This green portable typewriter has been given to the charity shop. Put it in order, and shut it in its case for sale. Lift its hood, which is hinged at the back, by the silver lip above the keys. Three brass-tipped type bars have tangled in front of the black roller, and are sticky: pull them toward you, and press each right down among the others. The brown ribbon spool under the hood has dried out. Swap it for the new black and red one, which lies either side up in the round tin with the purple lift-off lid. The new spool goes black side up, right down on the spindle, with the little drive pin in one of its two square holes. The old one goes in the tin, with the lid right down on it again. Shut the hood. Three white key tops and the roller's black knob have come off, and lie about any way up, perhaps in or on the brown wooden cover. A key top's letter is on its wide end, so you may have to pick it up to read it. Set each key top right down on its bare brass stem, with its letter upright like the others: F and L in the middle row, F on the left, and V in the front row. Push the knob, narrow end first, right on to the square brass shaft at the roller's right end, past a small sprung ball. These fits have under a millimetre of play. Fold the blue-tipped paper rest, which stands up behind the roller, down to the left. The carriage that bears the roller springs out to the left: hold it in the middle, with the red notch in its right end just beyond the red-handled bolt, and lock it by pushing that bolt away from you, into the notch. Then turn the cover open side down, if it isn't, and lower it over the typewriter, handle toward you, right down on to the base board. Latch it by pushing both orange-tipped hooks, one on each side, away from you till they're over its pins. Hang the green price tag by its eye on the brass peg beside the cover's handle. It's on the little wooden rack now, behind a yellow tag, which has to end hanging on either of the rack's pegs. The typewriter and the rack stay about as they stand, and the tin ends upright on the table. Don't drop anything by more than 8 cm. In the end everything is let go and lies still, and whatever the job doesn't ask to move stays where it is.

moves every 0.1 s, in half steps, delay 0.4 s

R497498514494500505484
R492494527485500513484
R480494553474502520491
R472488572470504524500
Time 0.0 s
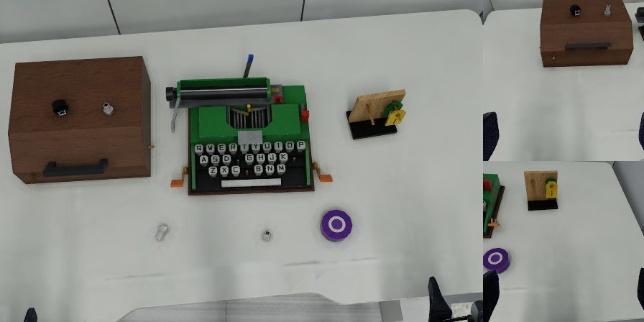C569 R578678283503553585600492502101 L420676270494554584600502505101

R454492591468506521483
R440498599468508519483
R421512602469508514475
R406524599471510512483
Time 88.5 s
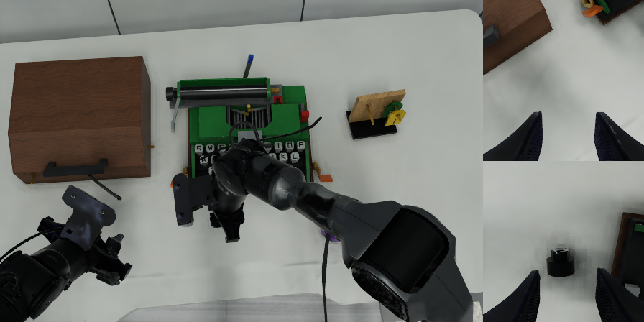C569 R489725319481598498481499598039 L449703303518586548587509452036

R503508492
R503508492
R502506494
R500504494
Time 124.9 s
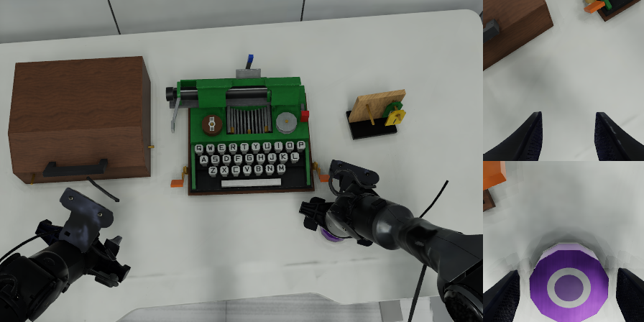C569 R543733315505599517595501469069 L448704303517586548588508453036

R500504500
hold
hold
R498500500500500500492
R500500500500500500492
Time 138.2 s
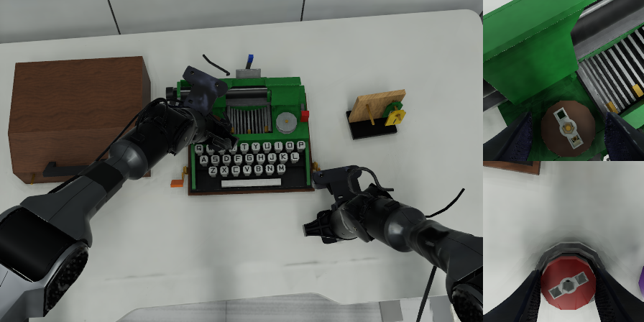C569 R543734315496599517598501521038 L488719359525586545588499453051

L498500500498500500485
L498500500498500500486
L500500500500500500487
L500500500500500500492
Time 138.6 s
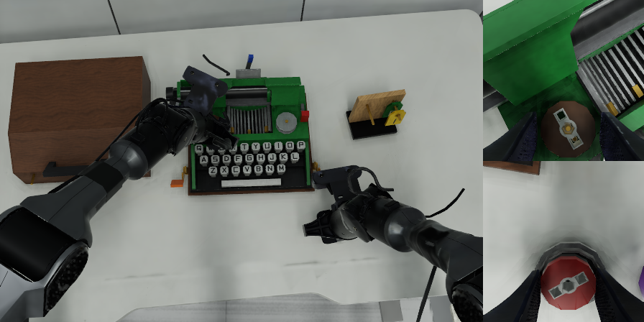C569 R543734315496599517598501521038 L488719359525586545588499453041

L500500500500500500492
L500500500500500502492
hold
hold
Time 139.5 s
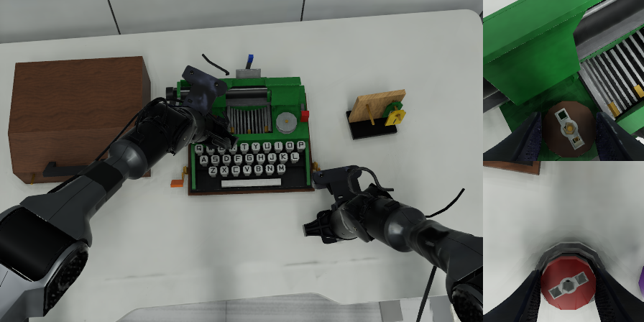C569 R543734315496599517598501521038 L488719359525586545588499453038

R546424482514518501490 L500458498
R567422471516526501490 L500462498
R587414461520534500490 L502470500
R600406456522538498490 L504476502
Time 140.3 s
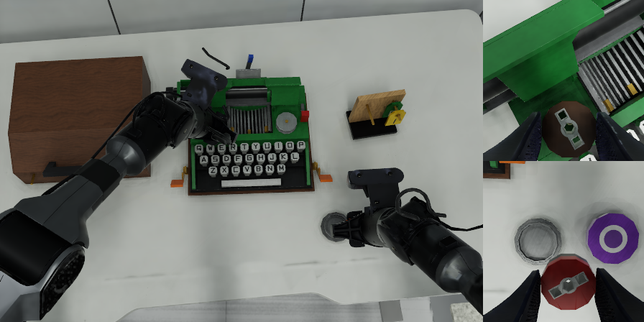C569 R554715310498596528600500506038 L487715359523587543589499454038

R567432467516524497490 L592506403502494496490
R554438476514520499490 L605508392504492494490
R538450483512514501490 L617512393504490494490
R527458488510510501490 L625514400504490494490
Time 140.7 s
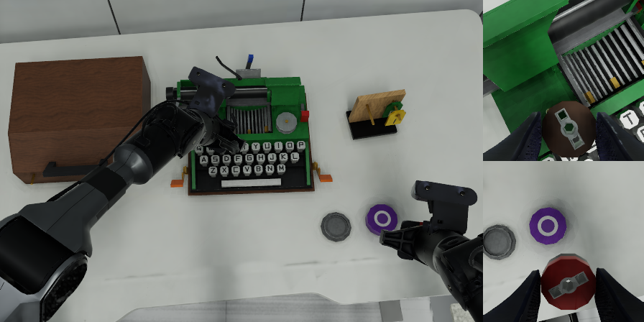C569 R571701303506591540599501484038 L492715353522588543589500455038

R515468493508504501490 L628522410502490496490
R510474497506502500490 L627530418500488498490
R504480500 L618528429500488498490
R502482502 L608526437500490498490
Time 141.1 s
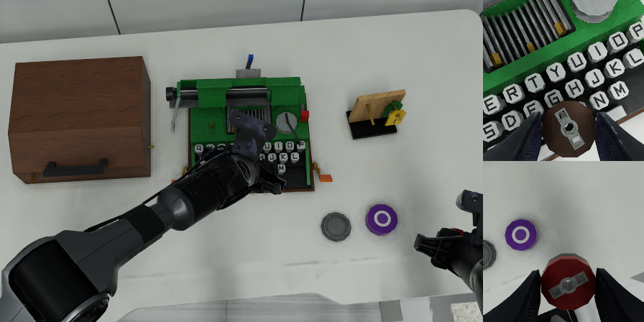C569 R580693299512588546596502472038 L509718337520587545591500459038

R500484502 L589520447500492498490
R500486502 L574516454500492500490
R498486502 L553508466
R498486502 L538504475
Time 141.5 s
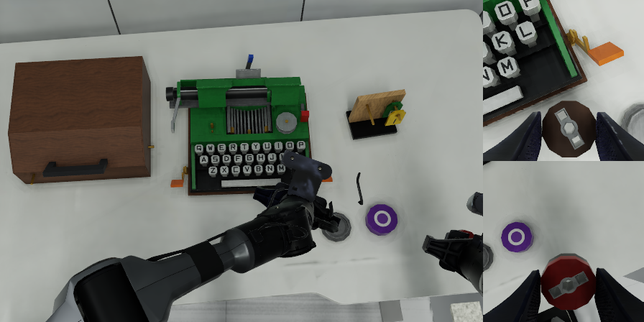C569 R582691298513588546595502470038 L530723324519587547593499464038

R500488502 L523500484
R500492502 L517500487
L511498491
L509496491
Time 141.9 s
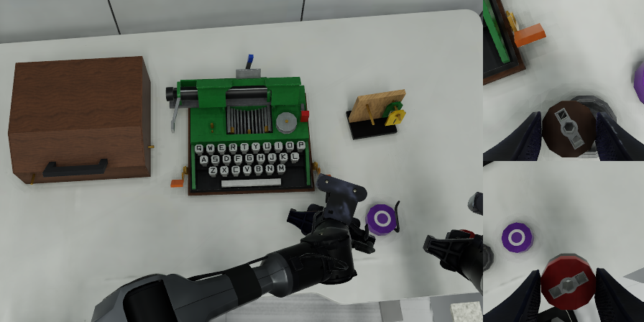C569 R582690298512587547595502470038 L542727317517586547594499467038

L507494493
L505494492
L505496492
L505496492
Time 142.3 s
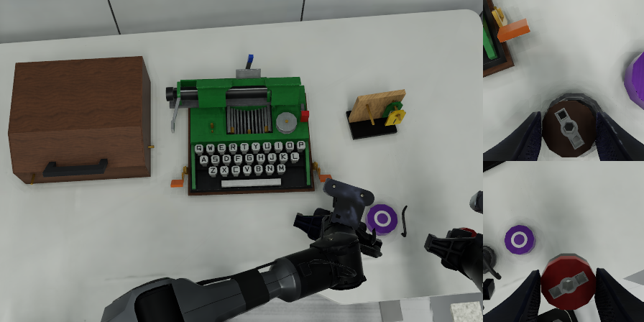C569 R582689298512587548596503471038 L544728316516586548595500468038

L504496494
L502496496
L502496498
hold
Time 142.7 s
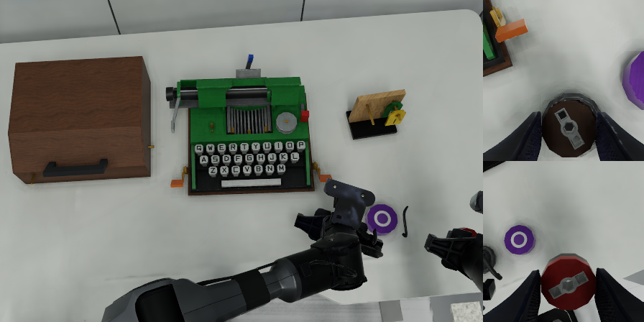C569 R582689298512587548596503471038 L544728316517586548595499468038

L500496500
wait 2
L502504502
L502510506
L502512506
L500516506
L498520506
L500522506
L500520506
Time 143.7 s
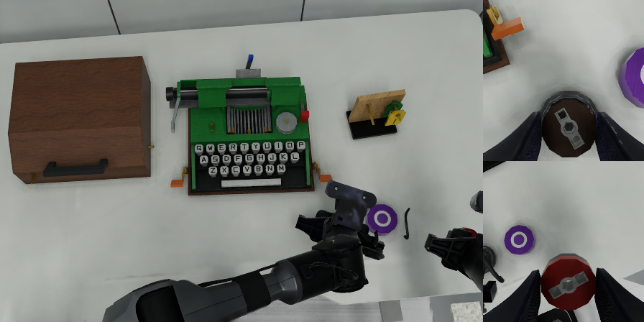C569 R582689298512587548596503471038 L545727315517586548595499468038

L500520506
L502518506
L502516506
L500516506
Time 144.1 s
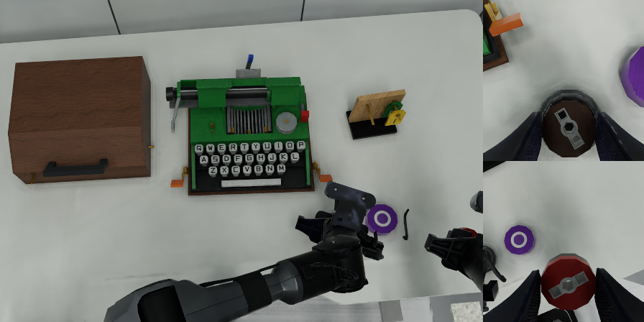C569 R582689298512587548596503471038 L544729315516587547595500468038

L500514506
L500512506
L500512506
L500514506
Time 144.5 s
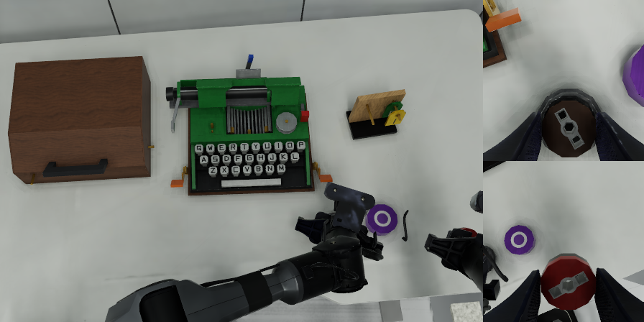C569 R582689298512587548596503471038 L544730315516587547595499469038

L498512506
L496510506
L496510502
L496506502
hold
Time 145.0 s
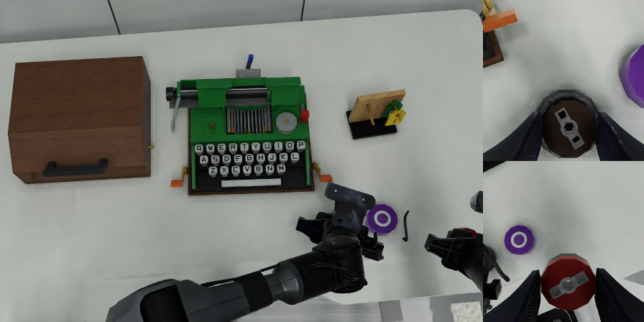C569 R582689298512587548596503471038 L545730315517586548595499468038

hold
hold
L498500502500498500515
L498500500500498500515
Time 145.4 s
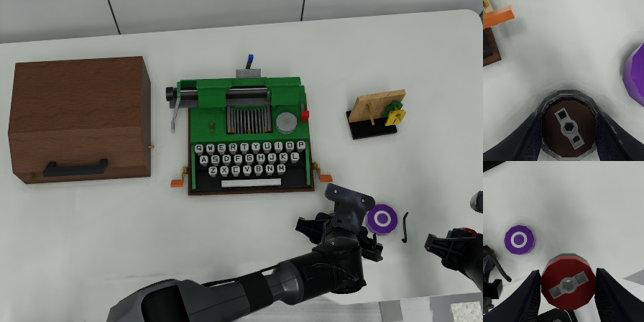C569 R582689298512587548596503471038 L545731315517586548595499468038

L498500500500498500510
hold
hold
hold
hold
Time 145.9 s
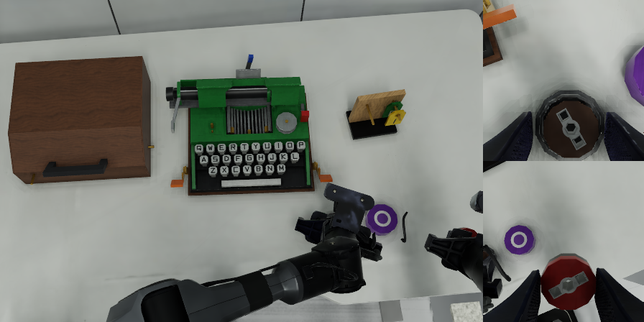C569 R582689298512587548596503471038 L545732315517586548595499468051

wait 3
L500476502
L500452502
L491432511490500495510
L484416521481500488510
R490498505512496501490 L471400536466498477505
R479494510524490502490 L460394545456496468500
R462490521542484505490 L457390539453492458500
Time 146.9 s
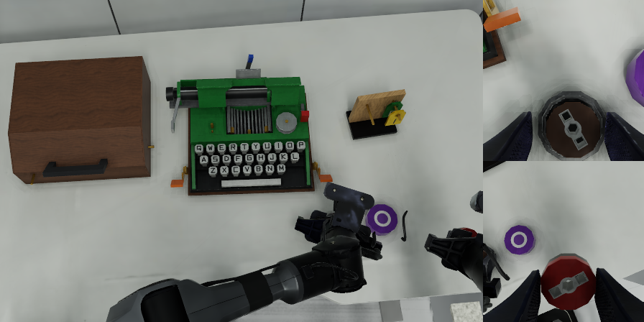C569 R582689298512587548596503471038 L544730315516587547595500469053

R454488528553482508490 L460390529456490450500
R443484537559480517490 L465394515458488446500
R436480543560478523490 L469400508460488445500
R422472550558476531490 L473402506463486443500
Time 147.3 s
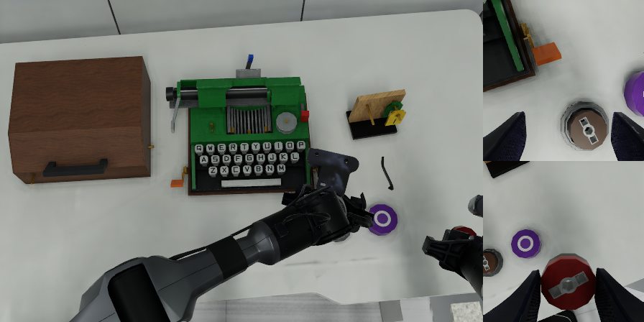C569 R580688299510583555597506475038 L538716322524592532595484474060

R411464553555474537490 L473398508465484441500
R397458558546474546490 L471396510467482439500
R391454561538472551490 L469394512467482439500
R384456563527472556490 L469392514467482439500
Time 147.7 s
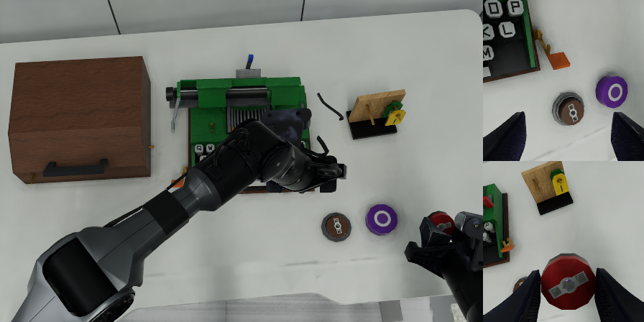C569 R571686305495562578597521490038 L530701326546588512589455491060

R385454561521470560490 L467392513467482439500
R389456557511468563490 L467394507467484443500
R389458553505464565490 L468398503466486445500
R394458544501460562490 L472408502472488452500
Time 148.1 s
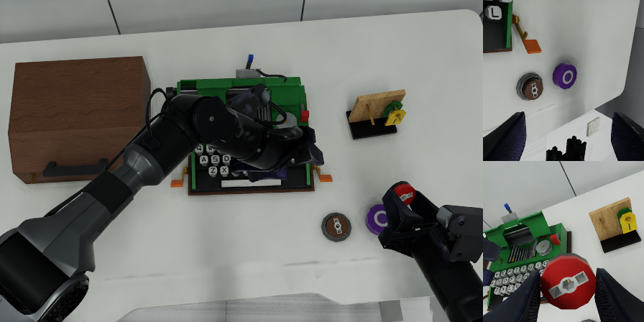C569 R555679315472537588590543511038 L524687328570571503570430513060

R403452538499460558490 L476416500478490456500
R421454530498464552490 L482434499485494465500
R434462525496468544490 L488446497488496473500
R451470516497474534490 L492458495494498479500
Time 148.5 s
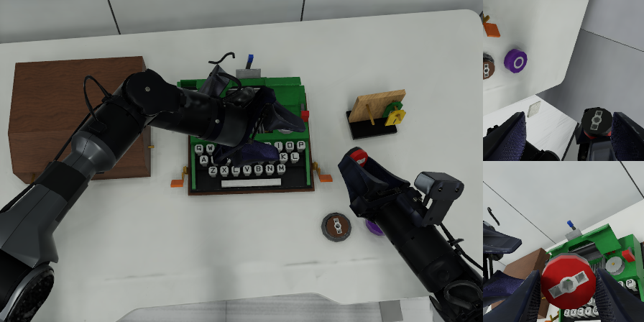C569 R537673325449519584568569526038 L517673332588548502544418536060

R463478511498480526490 L495464494497500486500
R476484504497484518490 L497472494499500490500
R482490503497488512490 L498476494501502492500
R488494499499492508490 L501480492503502492500
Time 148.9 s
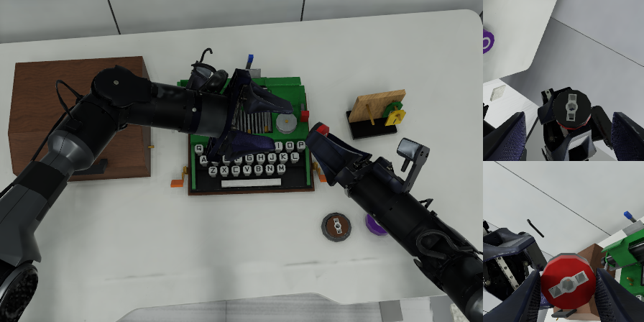C569 R525667331432504573542585534038 L514665333594534503529416547060

R492498499500496504490 L501482492502502494500
R494498498 L501482492502502494500
R494500498 L500480494502502494500
R496500500 L502484494
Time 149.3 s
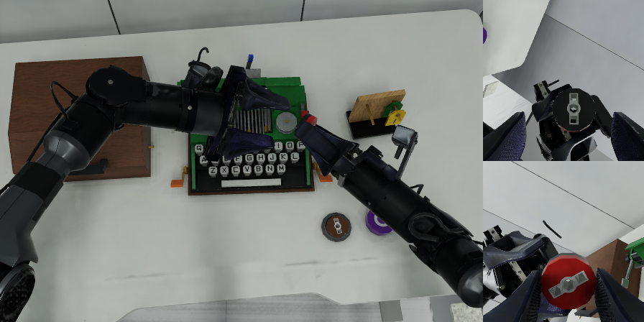C569 R521665332427499568531588535038 L514663334595531503526416548060

L500490496
L500494498
R496498498
R498498498
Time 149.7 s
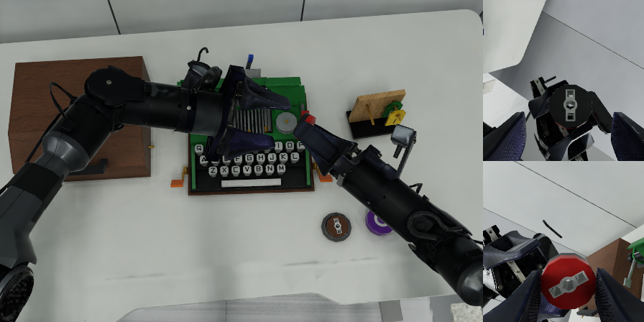C569 R521665332426498568530589535038 L514662333595530503525416548060

hold
hold
hold
hold
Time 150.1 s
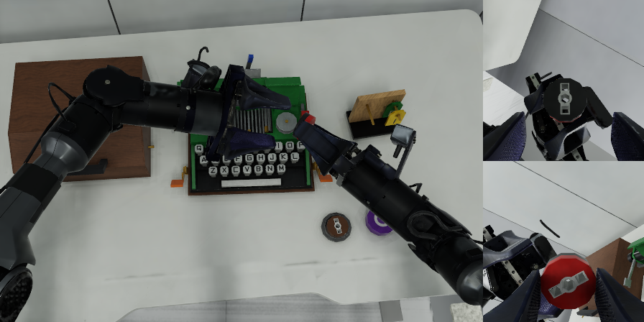C569 R521665333426498568530589535038 L514661333596528503524415548060

hold
L512508505
L519512508
L525514510
L527516512500500502500
L525514512
L523510510
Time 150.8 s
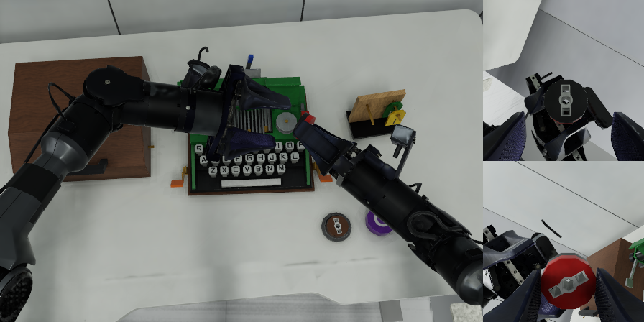C569 R521664332426498567530589535038 L514661333596528503524415548060

L523510510
L525512508
L525512508
L519510508
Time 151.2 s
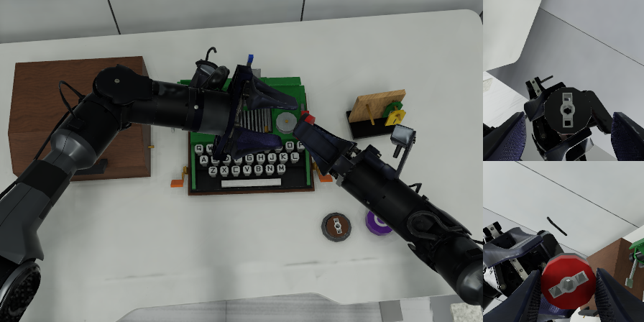C569 R521664332426498567530589535038 L516662333596528501524415548060

L515508509
L511506509500498502492
L509506509500498502492
L509506507500498502485
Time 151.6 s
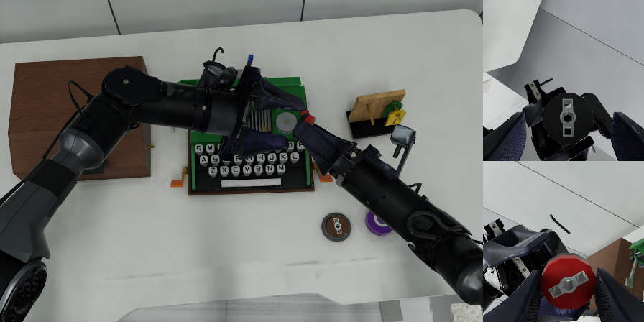C569 R521664332426498567530589535038 L519663333596529501525415547060

L509508507500498502485
L508508505500498502485
L504506502500500502485
L502504502500500500489
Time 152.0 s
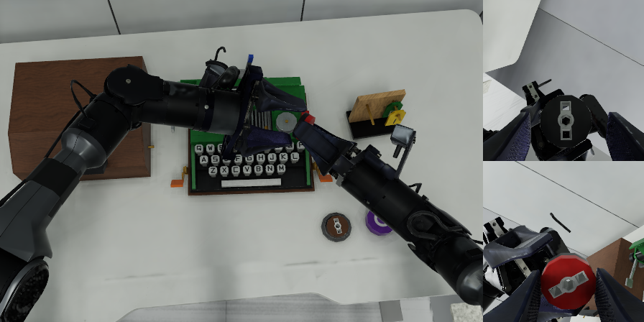C569 R521664332426498567530589535038 L519663334596528501524415547051

L500500500500500500495
hold
hold
hold
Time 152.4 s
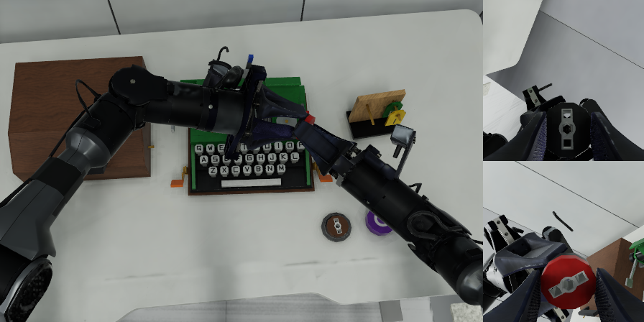C569 R521664332426498567530589535038 L520664334596529502525416548028

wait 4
L500500500500500500535
L500500500500500500535
L500500500500500500521
hold
hold
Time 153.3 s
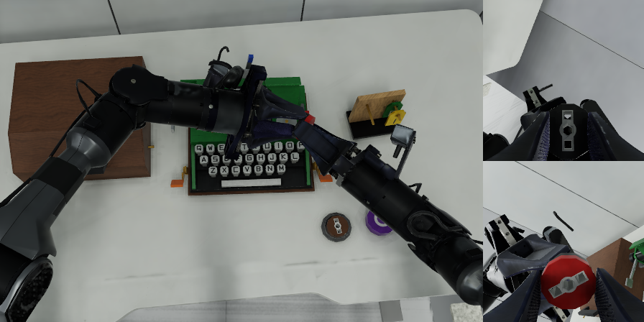C569 R521664332426498567530589535038 L520664334596529502525416548032

hold
hold
L492496499
L484496501
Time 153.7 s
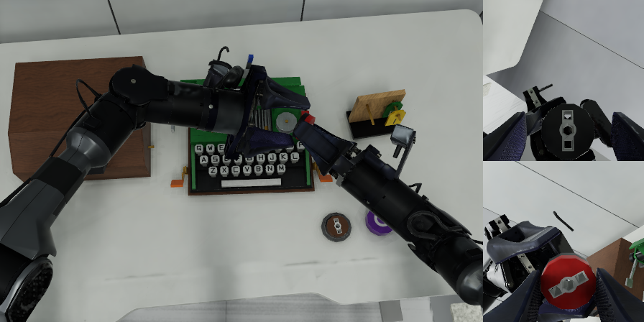C569 R521664332426498567530589535038 L520664334596529502525416548060

L480494500
L480494498
L478494496
L476494494
L474494494
L476494494
L482496495
L486500495
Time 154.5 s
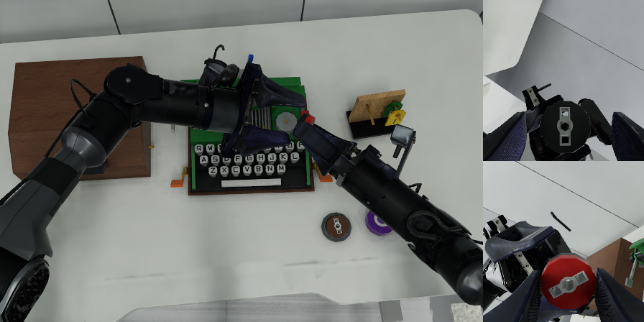C569 R521665332426498567530589535038 L519663335596529503524416548060

L490500495
L490500495
L490500495
L490500495
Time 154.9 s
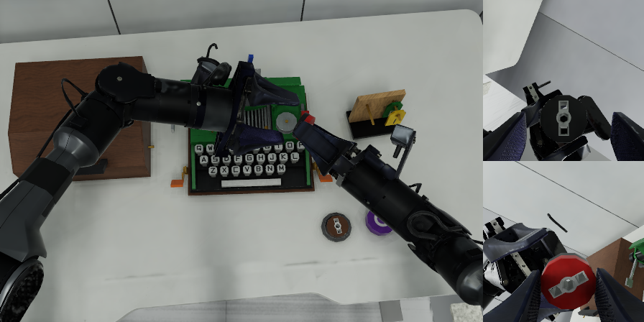C569 R521665332426498567530589535038 L517662335596529503524416548060

L492500495
L496500498
hold
hold
hold
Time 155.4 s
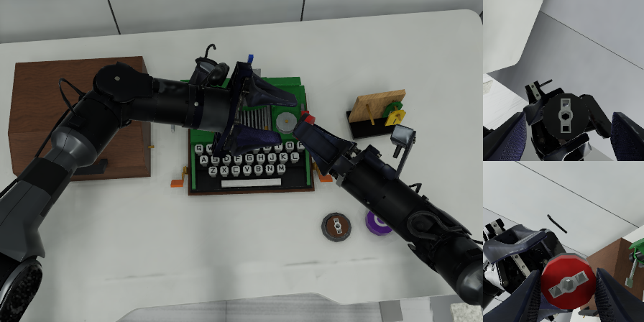C569 R521665332426498567530589535038 L516663334596529502524416548060

L508502501
L514506499500500498500
L518506501
L520508502498500496500
L526510502
L528512504
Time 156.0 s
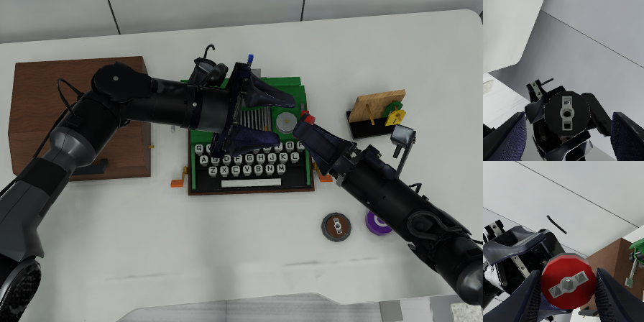C569 R521665332426498567530589535038 L515663334596529502525416548060

L528512506
L523508508
L517504509
L513500511500496498492
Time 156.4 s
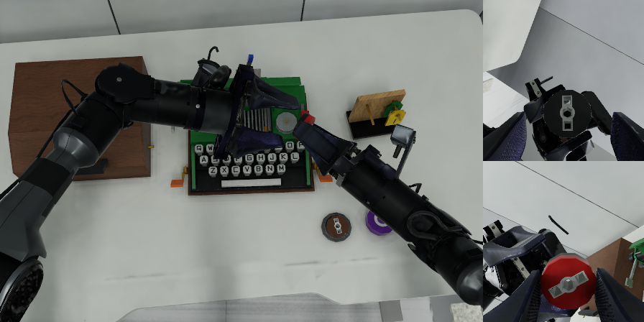C569 R521665332426498567530589535038 L517663333596528501525415547060

L511498511500496498492
L511500511500496498485
L511500509500496498485
L509500507498496498485
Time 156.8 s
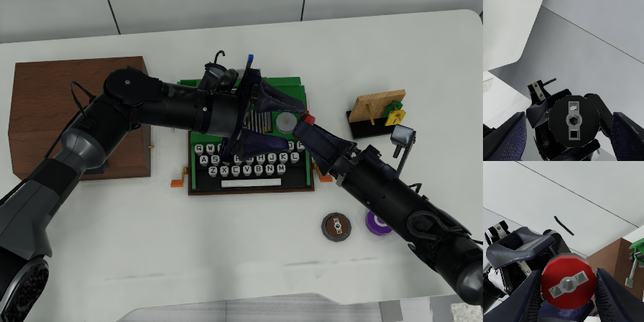C569 R521665332426498567530589535038 L519664333596528500525416548058

L506500504498498500485
L504500502500500500489
L502500500500500500495
L500502500
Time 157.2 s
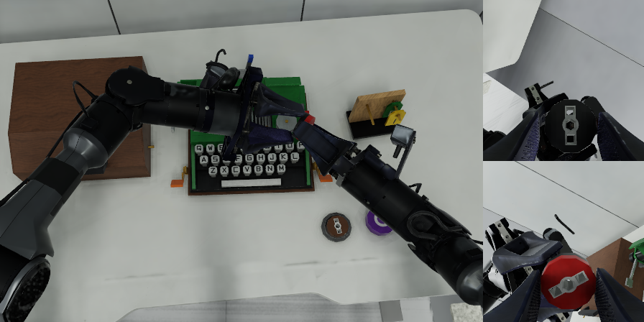C569 R521665332426498567530589535038 L520664334596528501524416548038

hold
hold
hold
hold
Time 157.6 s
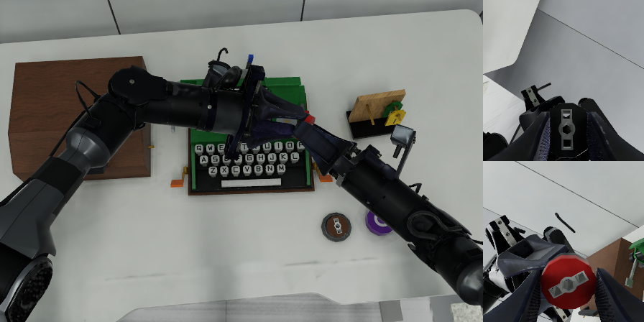C569 R521665332426498567530589535038 L520664334596528502523415548025

hold
hold
L500500500500500500535
L498500500500500500536
L498500500500500500522
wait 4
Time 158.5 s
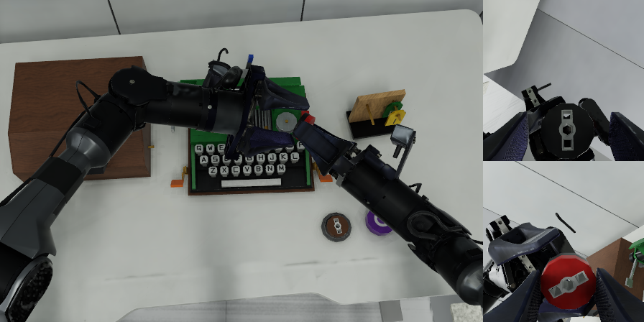C569 R521665332426498567530589535038 L520664334596528502523415548058

L490498499
L484496499
L480494498
L482492497
L480488494
L481488490
L479486490
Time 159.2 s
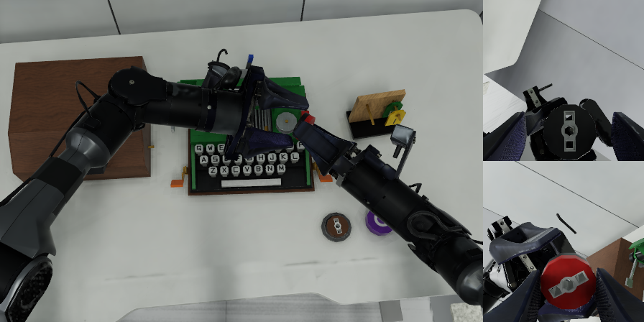C569 R521665332426498567530589535038 L520665335596528502523416549060

L481486490
L485488491
L491492491
L493494491
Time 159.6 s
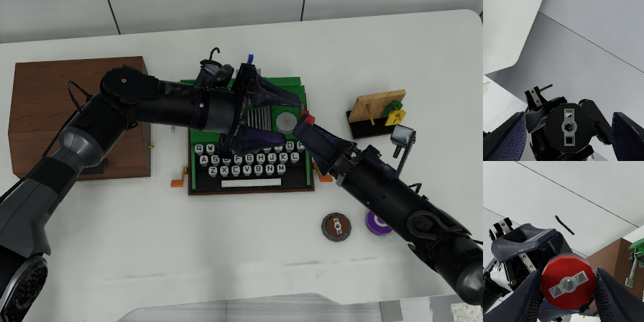C569 R521665332426498567530589535038 L517664335596528503523416549060

L495496492
L495494490
L495496492
L495496492
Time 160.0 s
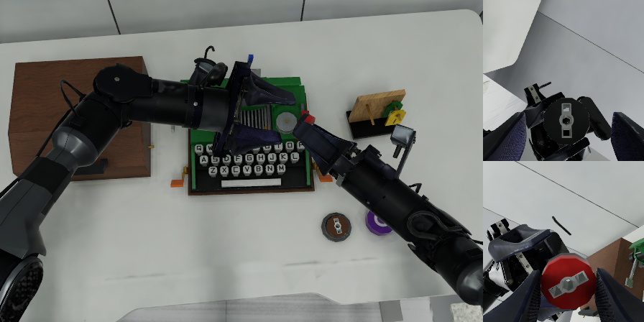C569 R521665332426498567530589535038 L516663335596527503522416549060

L496498496
hold
hold
hold
L510502501
